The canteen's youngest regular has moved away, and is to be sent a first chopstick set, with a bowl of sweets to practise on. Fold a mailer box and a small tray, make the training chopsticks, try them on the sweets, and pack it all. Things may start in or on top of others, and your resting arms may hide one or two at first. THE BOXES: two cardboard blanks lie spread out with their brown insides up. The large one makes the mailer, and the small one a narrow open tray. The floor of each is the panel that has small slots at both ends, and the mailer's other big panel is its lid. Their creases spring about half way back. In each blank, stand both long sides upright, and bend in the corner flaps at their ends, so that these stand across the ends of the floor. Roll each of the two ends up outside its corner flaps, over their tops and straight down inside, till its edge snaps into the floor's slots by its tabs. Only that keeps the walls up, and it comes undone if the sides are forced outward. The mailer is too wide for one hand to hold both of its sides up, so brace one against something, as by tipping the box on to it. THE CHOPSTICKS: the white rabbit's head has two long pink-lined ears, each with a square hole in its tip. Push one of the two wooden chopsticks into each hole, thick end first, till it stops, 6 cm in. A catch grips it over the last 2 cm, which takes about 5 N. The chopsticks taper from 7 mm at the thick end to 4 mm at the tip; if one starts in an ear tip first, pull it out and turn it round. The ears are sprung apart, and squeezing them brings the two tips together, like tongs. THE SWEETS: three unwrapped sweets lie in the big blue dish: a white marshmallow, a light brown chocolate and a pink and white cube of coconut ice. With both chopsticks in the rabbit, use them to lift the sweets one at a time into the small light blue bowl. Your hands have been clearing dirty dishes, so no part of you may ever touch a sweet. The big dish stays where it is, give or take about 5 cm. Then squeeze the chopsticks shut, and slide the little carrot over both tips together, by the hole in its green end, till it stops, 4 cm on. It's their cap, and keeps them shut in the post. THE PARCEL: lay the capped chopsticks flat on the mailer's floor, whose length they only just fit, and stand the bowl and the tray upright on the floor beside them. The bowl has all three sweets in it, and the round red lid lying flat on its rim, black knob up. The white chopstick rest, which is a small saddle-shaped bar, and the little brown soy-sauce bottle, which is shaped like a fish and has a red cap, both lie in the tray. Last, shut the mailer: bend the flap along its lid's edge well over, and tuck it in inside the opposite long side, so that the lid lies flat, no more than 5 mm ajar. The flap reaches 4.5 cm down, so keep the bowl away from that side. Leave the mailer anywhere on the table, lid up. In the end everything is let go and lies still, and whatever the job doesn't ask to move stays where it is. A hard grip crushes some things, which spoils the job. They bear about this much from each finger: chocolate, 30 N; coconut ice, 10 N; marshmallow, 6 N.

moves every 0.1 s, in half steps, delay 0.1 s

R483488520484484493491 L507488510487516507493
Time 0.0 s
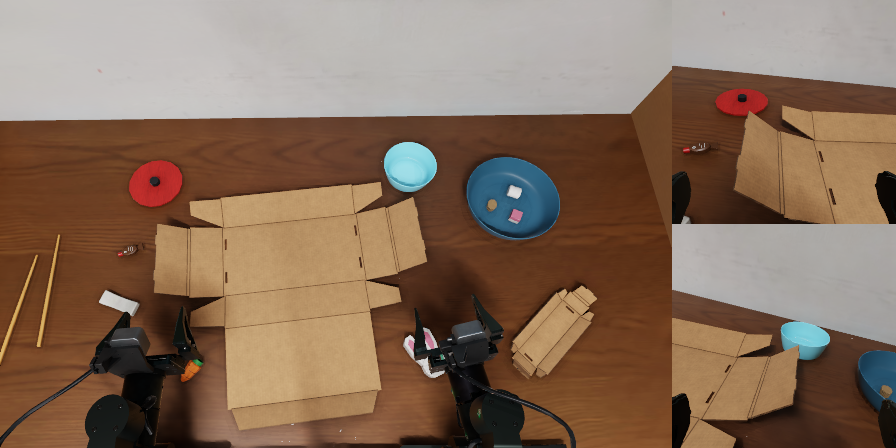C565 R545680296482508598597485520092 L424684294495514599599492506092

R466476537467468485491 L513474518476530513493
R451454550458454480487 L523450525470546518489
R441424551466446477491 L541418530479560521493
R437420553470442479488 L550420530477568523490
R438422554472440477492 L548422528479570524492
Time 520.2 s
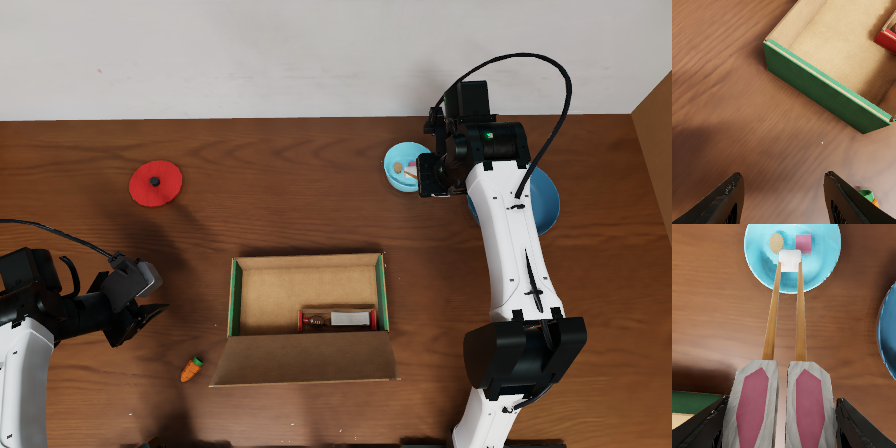C565 R545674349496595532600501507050 L425687301551577539561499421039

R506518514493502499500
R506514517493500499500
R504512518493500499500
R504512521493502499500
R504510518493502499500
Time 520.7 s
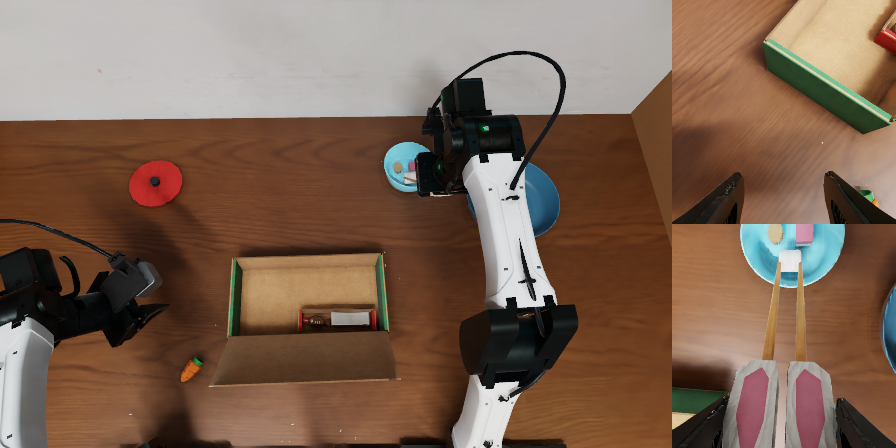C565 R545676350497596527600501507050 L425687301551577539561499421039

R504508516
R504506510
R506504508
R504504507
R504504507
R504504507
R504504507
R504504507
R504504507
R504504507
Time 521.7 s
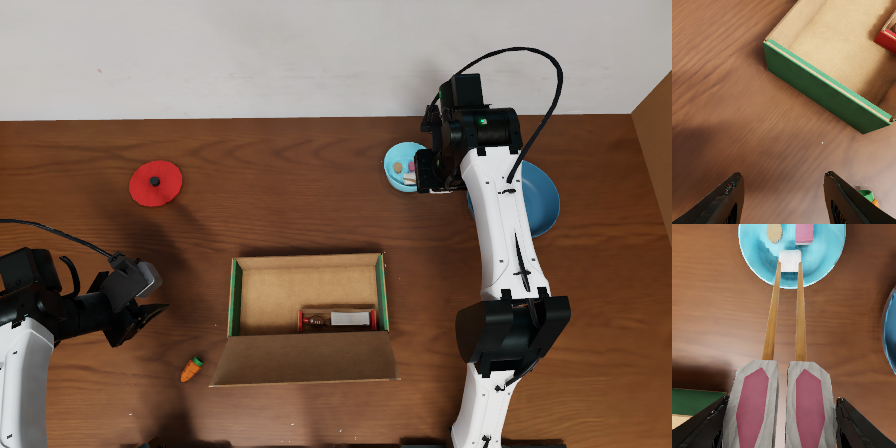C565 R545677352497597525600501507050 L425687301551577539561499421039

R504506507
R504506504
R504504501
hold
hold
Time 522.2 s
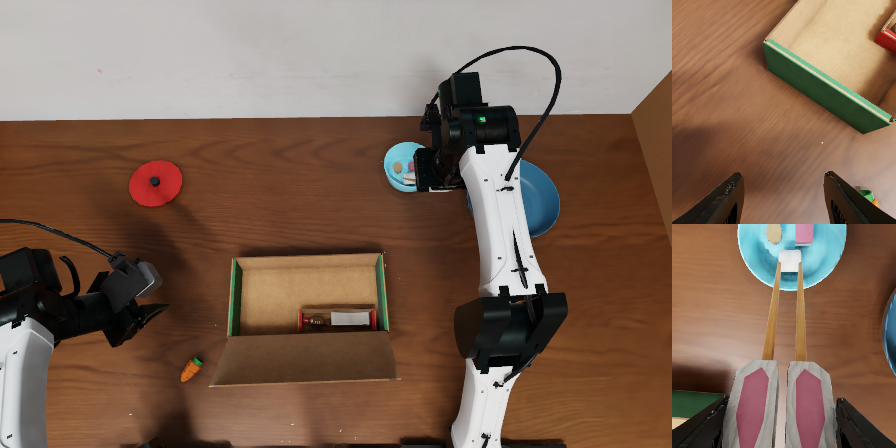C565 R545677352497597525600501507050 L425687301551577539561499421039

hold
hold
R503500500500500500504
hold
hold
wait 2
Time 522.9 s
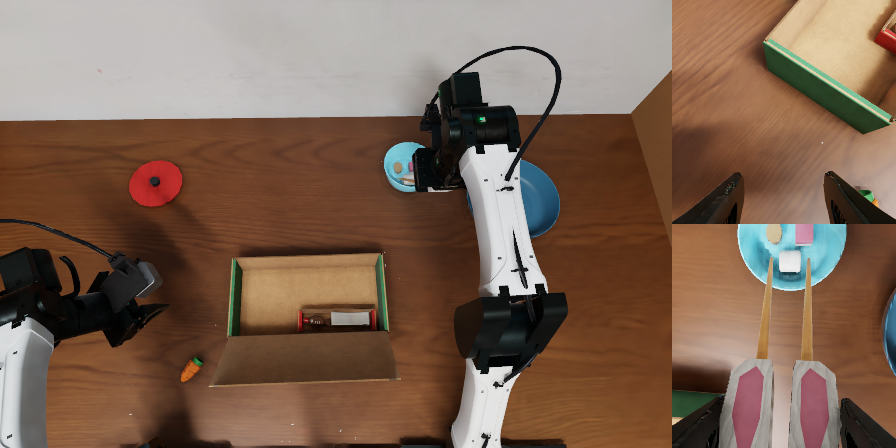C565 R545677352497597525600501507054 L425687301551577539561499421039

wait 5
R500492494506500500500 L507528465484490513509
R501486487511500500500 L515556428470478527509
R501466479513500501500 L517576398461468540511
R501434470516500501500 L507582394456460547507
R501408473518500501500 L498586394452454551500
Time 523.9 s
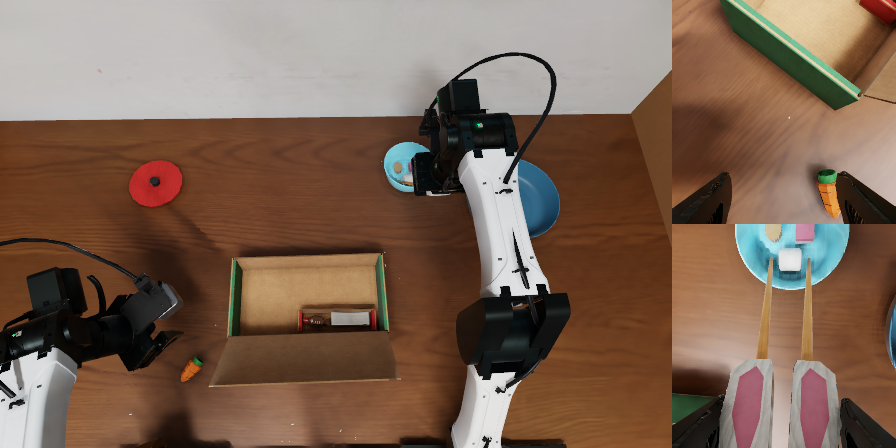C565 R545679352497596526600501507054 L431694289540586530565496424053

R501408473518500501500 L493590394451450552500
R501432482513500501500 L481562428465456541500
R501446490513500501500 L472534463480464528500
R501458493511500500500 L473512490494476517500
R501462493510500501500 L482508493497486511500
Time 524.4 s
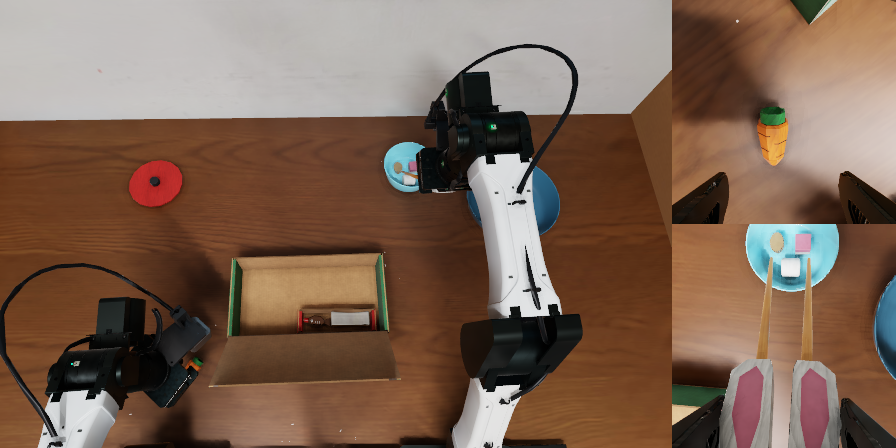C565 R545671349497595531600501507054 L432706274515598514579496439054

R501462493510500501500 L487508493497492508500
R501462493510500501500 L490508493499496507500
R501462493510500501500 L491508494497496506500
R501462493510500501500 L491508494497498506500
R501464493508500500500 L493508496499498504500
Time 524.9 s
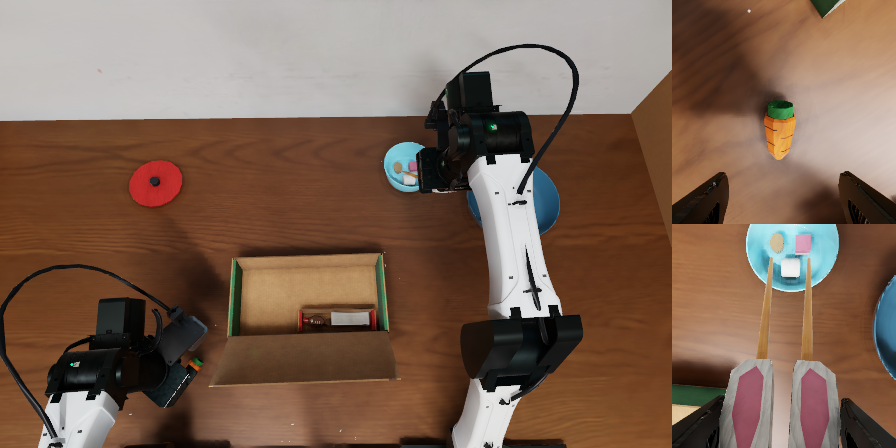C565 R545670349497595532600501507054 L431706274513598514581498441054

R501474496506500500500 L493508496499498504500
R501488499 L494508494497498506500
R501502499 L494508494
R501504499 L493508496499498504500
R501504499 L491508494499498504500
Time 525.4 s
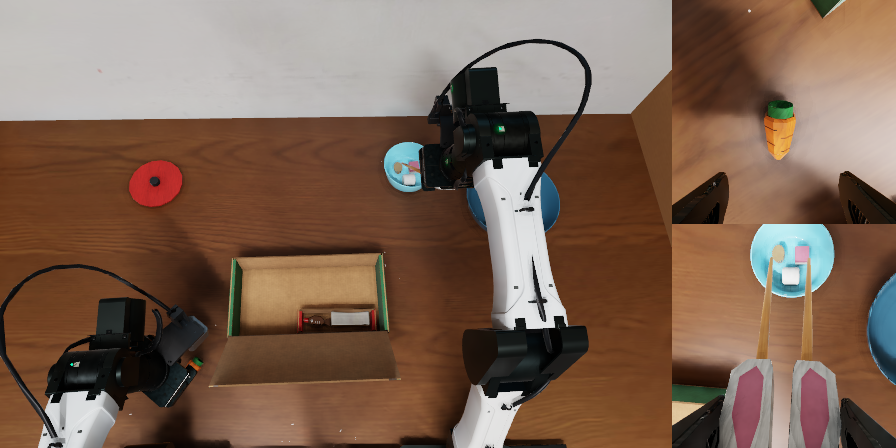C565 R545665349496594535600501507054 L431706274513598514581498441054

R501504499 L494508494
R501504499 L494508494
R501504499 L494508494
R501504499 L494506494
R501504499 L494508494
R501504499 L494508494
R501504499 L494508494
R501504499 L494508494
R501504499 L494508494
R501504499 L494504497
R501504499 L494502500
R501504499
R501504499
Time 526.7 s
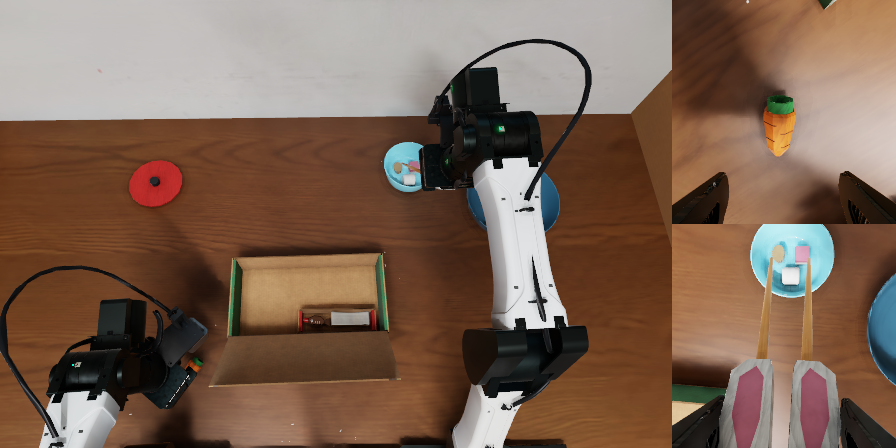C565 R545665349496594535600501508054 L431707273512599513581498442054

R501504499
R501504499 L500528503
R500504500 L499550504501502501500
R499504499 L499548499
R499504499 L500544497
R499504499 L500540500
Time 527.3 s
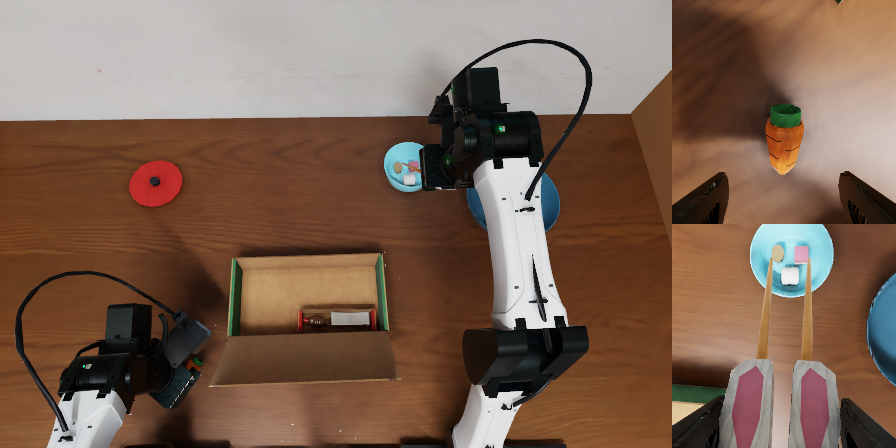C565 R545665349496594535600501507054 L430713274511598515581500442054

L501540499
L500526497
L500522497
L501520501
L501524499
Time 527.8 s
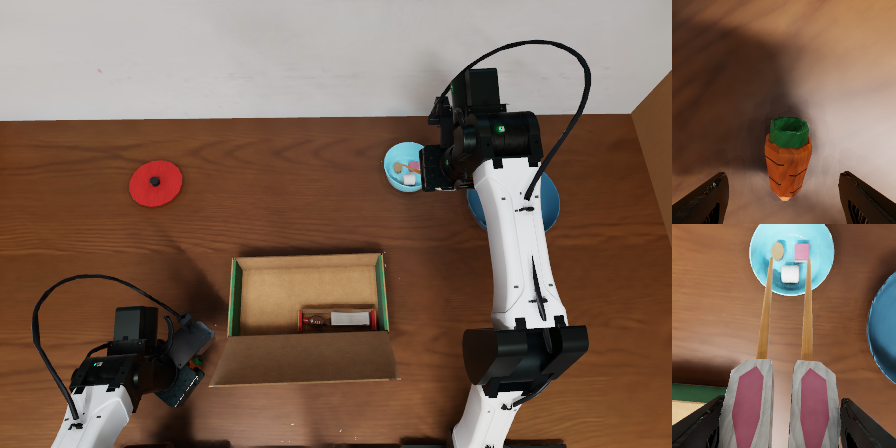C565 R545666348496594534600501507054 L430719274511598515581500442054

L501516499
L501516496
L501516499
L501520499
L501518499
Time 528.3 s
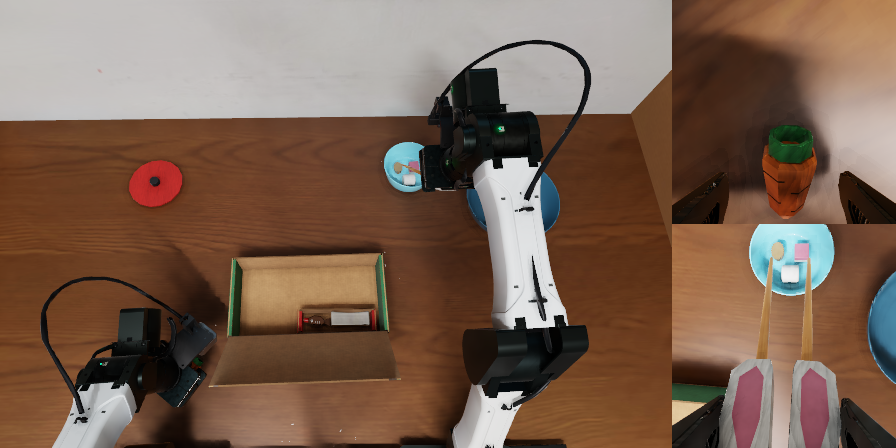C565 R545666348496594534600501507054 L430722274511598514581500441054

L503512497
L503508497
L501506499
L501504499
L501504499
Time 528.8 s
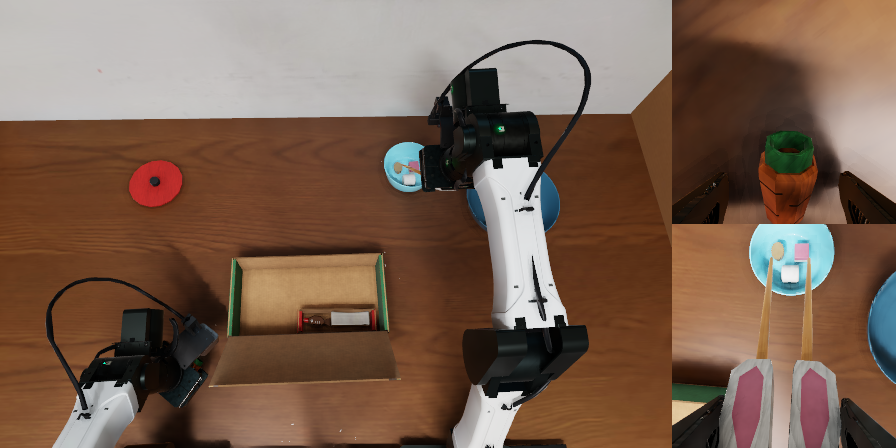C565 R545666348496594534600501507054 L431724274511598514581499441054

L501504499
L501504499
L500504500
L500504500
hold
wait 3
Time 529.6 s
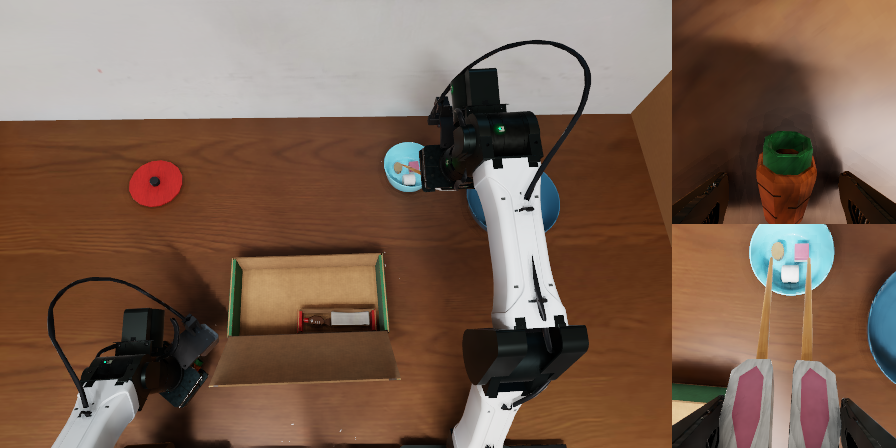C565 R545666348496594534600501507054 L431724274511599513581499441054

hold
L500500500500500500460
L500500500500500500460
L501500499500500500467
L500500500500500500478
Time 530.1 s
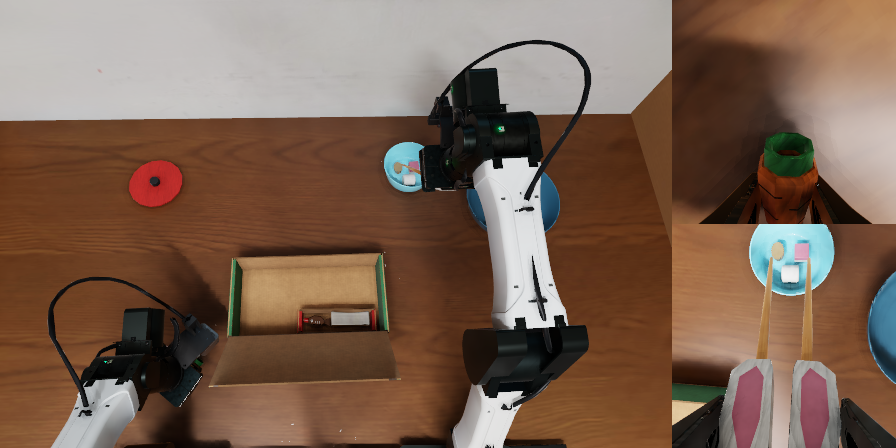C565 R545666348496594534600501507054 L431724274511599513581499441023

L500500500500500500478
L500500500500500500478
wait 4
L501488499
L501476499
L497462500
L493446510
L486428520510502501490
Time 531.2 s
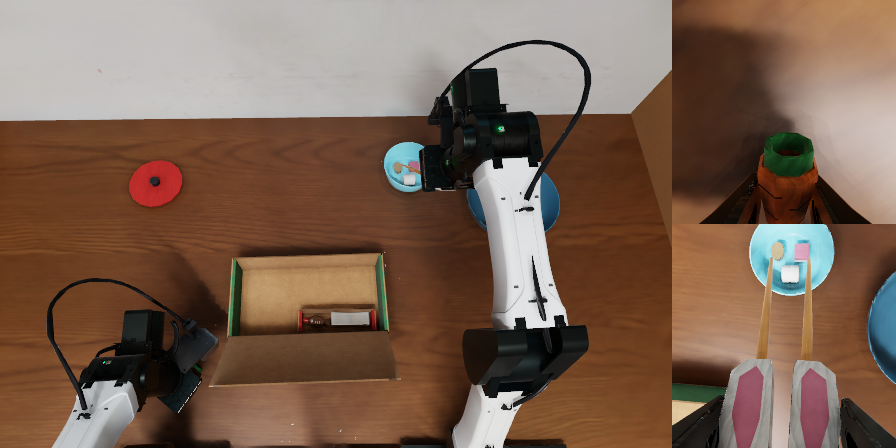C565 R545666348496594534600501507054 L431723271511599509581496442023

L476418518513502501490
L480438520513504501490
L490460521513506501490
L496476516508506500490
L499478513507504499490
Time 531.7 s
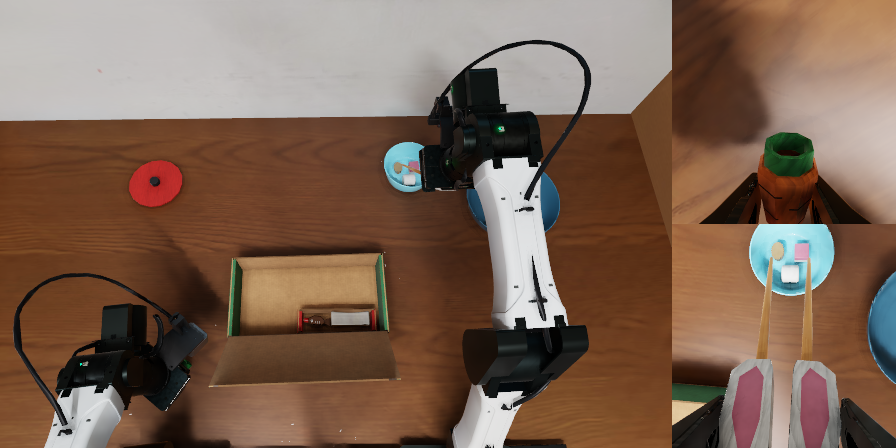C565 R545666348496594534600501507054 L428714272510599511581498442023

L497480514508502500490
L497478514508502500490
L499478513507502499490
L499480513507502499490
L497478514508502500490
L497478514508502500490
L497478514508502500490
L497480514508502500490
L497478514508502500490
L499482513506502500490
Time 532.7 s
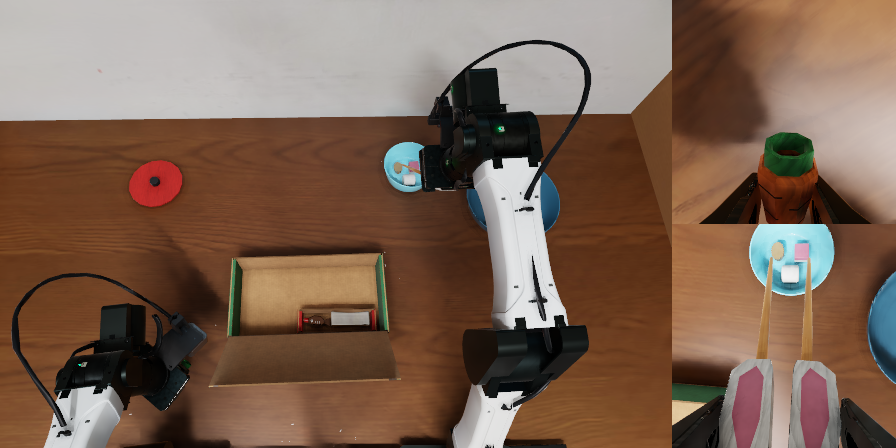C565 R545666348496594534600501507054 L428714272510599511581498442023

L499486510
L500486508
L499488507
L500488508
L500488508
L499488507
L499488507
L500488508
L500488508
L499488507
L499488507
R500500500500500500484 L503472542504526499490
R500500500500500500484 L509456576504548499490
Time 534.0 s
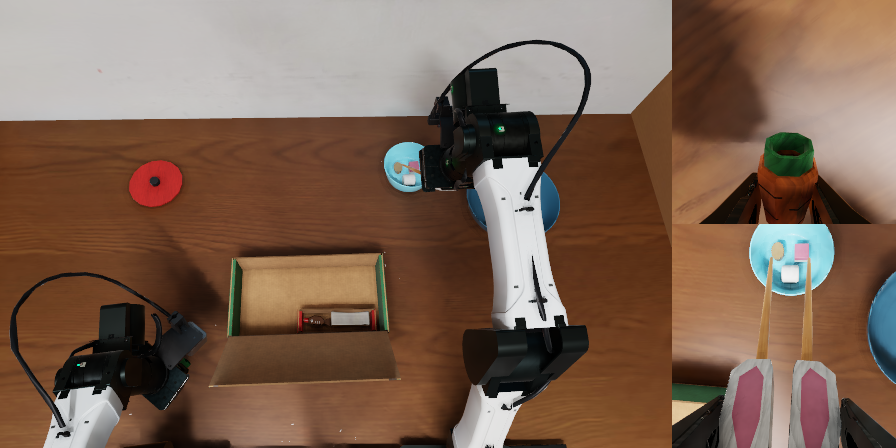C565 R545666348496594534600501507051 L428713273510599511581499441023

R480502483510482510491 L513446600506568497490
R460504463520462520493 L520446602504576496490
R442506442524446527493 L523446602504582496490
R435506435527438530493 L524446603506584494490
R431518437526434531490 L524446603506586494490
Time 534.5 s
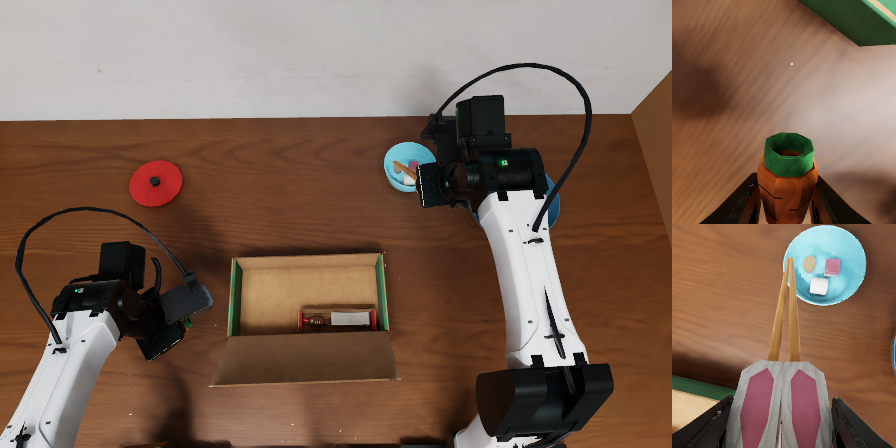C565 R540666344482587545597508524046 L428703292513599506553498415023

R428530437523430531490 L527448603506586494490
R426536438523430531490 L527448603507586493490
R423534438526428531490 L526450602507586493490
R423532435527428532490 L521466569507564493490
R423530435528428534490 L517484537507540493490
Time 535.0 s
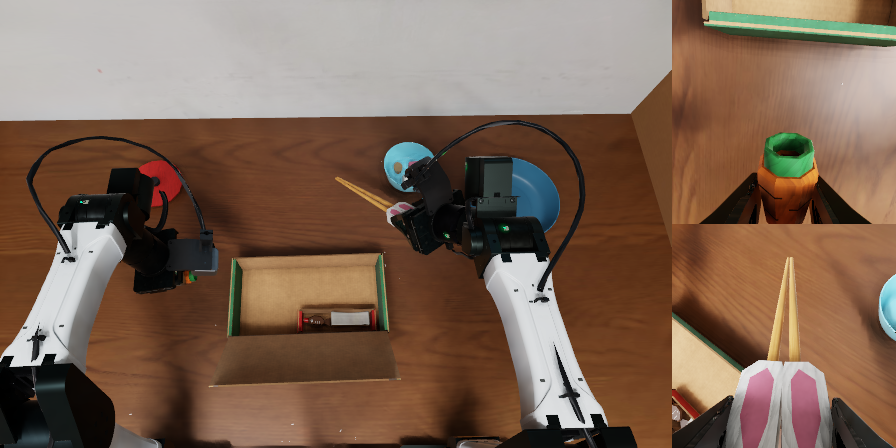C565 R528673332449572547577515562045 L431693313515599499506498400023

R426534432528430537490 L513494507501522493490
R426534432528430537490 L513496504500512494490
R429538430528430537490 L513496504500508494490
R429536430531430537490 L513498504500506494490
R429548430530428538490 L513498504500506494490
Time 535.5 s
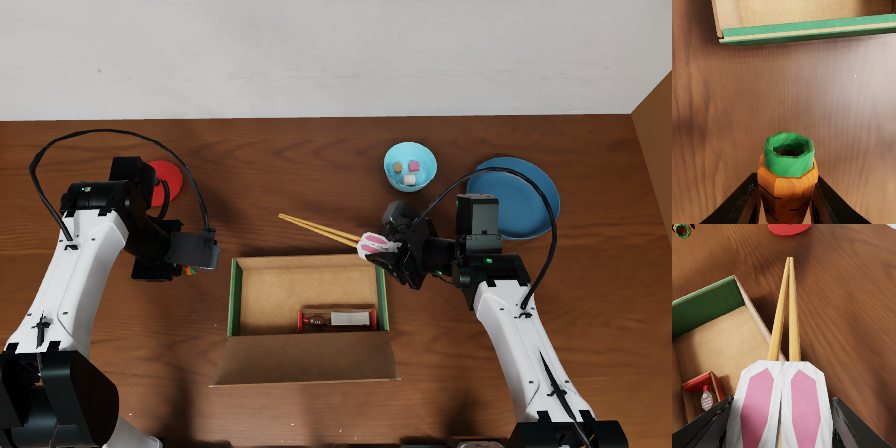C565 R515680320420551532543511590045 L431692315515599499495500400023

R428560428527428538490 L513498504500504494490
R446546446518448530490 L513498504500504494490
R469522466513468521490 L513498504500504494490
R484502484507482516490 L513498504500504494490
R489506492500488511490 L513498504500504494490
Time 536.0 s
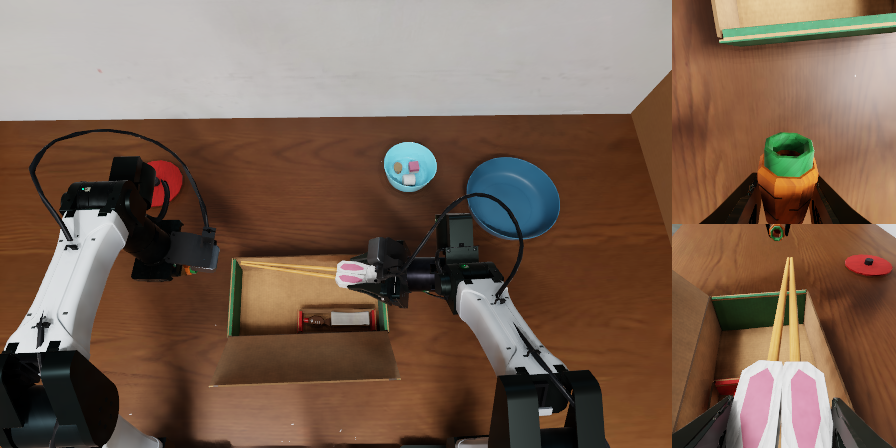C565 R507687311407535512512500599045 L431692315515599499494500400023

R490510493494492509490 L513498504500504494490
R491512494493494507490 L511498503500504494490
R491512494492494506490 L508498500
R491514494492494506490 L506498500
R491512494492494506490 L503498500
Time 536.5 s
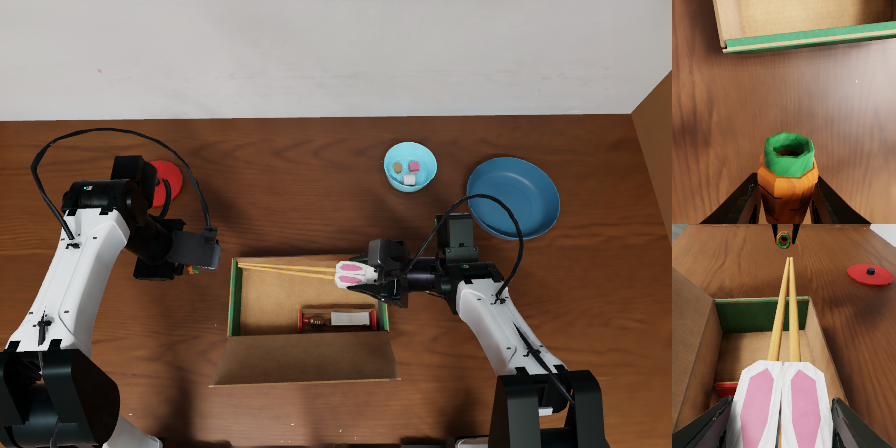C565 R506687311407534511511497599045 L432692316517599499493500400023

R491514494492494506490
R493512496492494506490
R491512494490494507490
R491512494490494507490
R493512496490494507490
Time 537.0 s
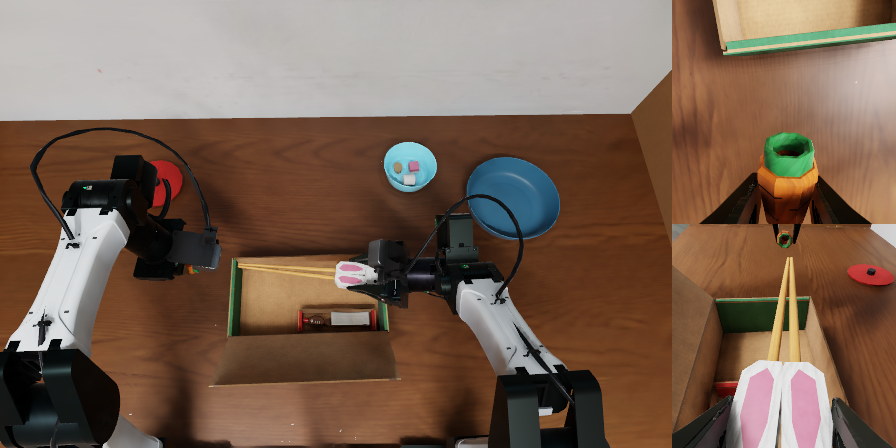C565 R506687310407534511510497599045 L433692316517598499492500400023

R493514496492496506490
R493514496492496506490
R493514496490496507490
R493514493489496506490
R493516493489496506490
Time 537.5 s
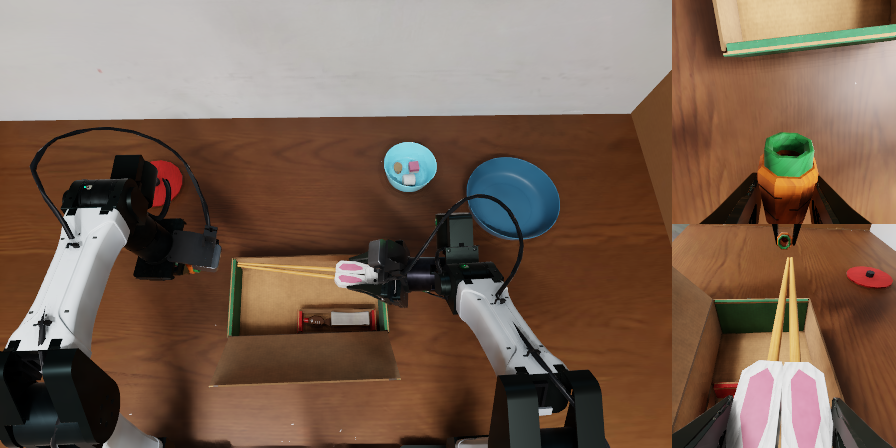C565 R506687311406533511510496599045 L433692316518598499492500400023

R493516493489496506490
R493516493489496506490
R493516493489496506490
R493514493489496506490
R493514493489496506490
R496508496492496503490
R497506497493498504490
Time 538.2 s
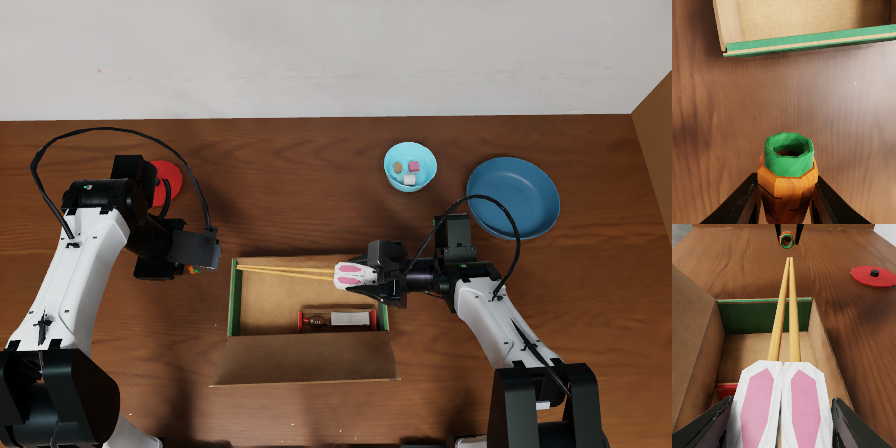C565 R506688310406533509509498600045 L433692316518598499492500400023

R496504499
hold
R497504497494498503490
R497504497494498503490
R497504497
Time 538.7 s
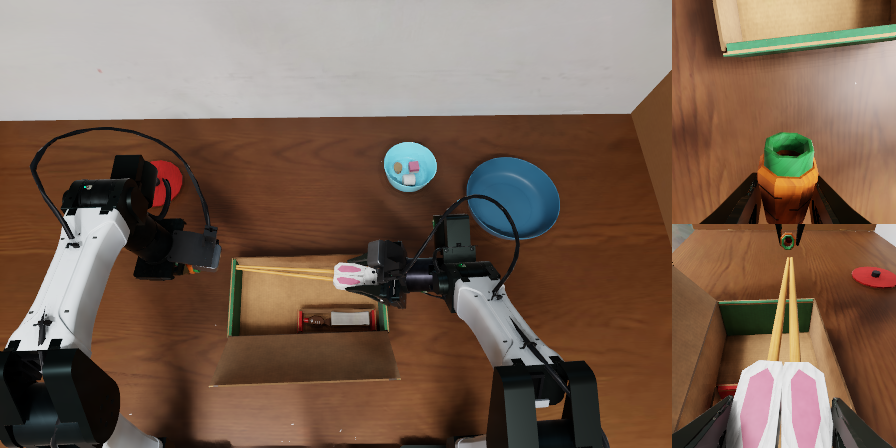C565 R506688310406532509509499600045 L433692316518598499492500400023

R497504497 L511498500
R497504497 L523498500
R499504499 L521498501
R497504497 L520498500
R499504499 L518498501501496501490
L521498501
L518496501
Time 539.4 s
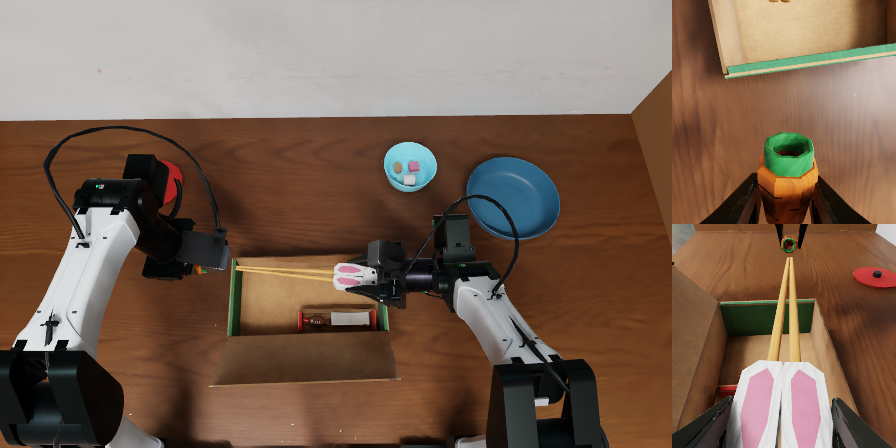C565 R505688310405531508509500600045 L437692316518598498490500401023

L516496501503496500490
L516496504
L516496501
L511496503
L506496503504496501490
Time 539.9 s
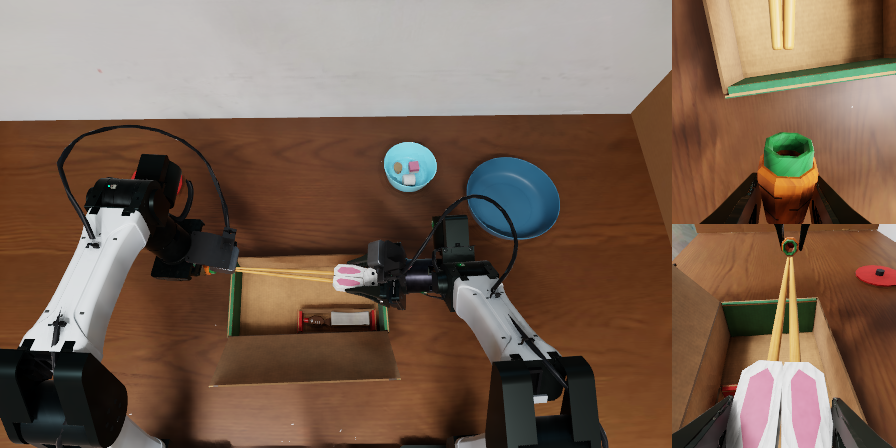C565 R505689310405531507508501600045 L440692315517598497489499401023

L503496503504496501490
L501496504
L500496503504496501490
L500496503504496501490
L500496503504496501490
L500496503
L500496503
L500496500
